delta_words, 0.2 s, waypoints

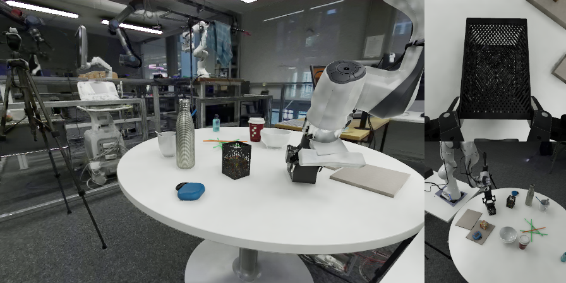R 296 257 612, 9 85 52, 98 1 -17, 71. Camera 300, 0 26 97, 100 -1 0

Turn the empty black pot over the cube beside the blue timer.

R right 4 up 28 near 1 cw 1 close 40
